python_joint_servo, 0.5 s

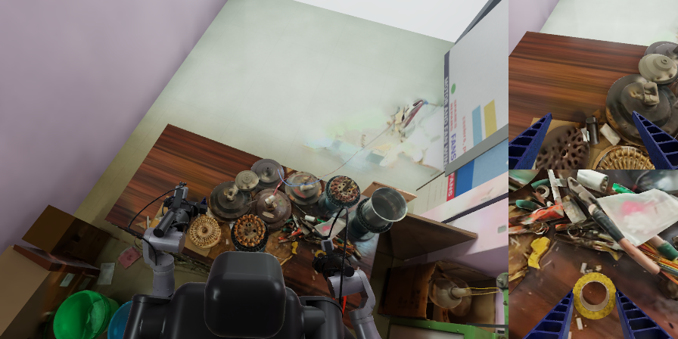R joints 29 -44 -6 -134 -39 61 -85, 240 -338 55, 49 9 -87, 19 -98 0, 51. L joints -8 9 7 -137 14 84 92, 439 220 210, 80 -11 -59, -15 -99 -1, 103. Camera 58 -32 1267, 44 0 -90, 3 -100 2
right.servo_j([0.512, -0.762, -0.099, -2.339, -0.676, 1.071, -1.488])
right.gripper.move(0.051)
left.servo_j([-0.143, 0.156, 0.114, -2.398, 0.236, 1.461, 1.614])
left.gripper.move(0.103)

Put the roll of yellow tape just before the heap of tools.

right.servo_j([0.468, -0.740, -0.064, -2.272, -0.649, 1.053, -1.493])
right.gripper.move(0.010)
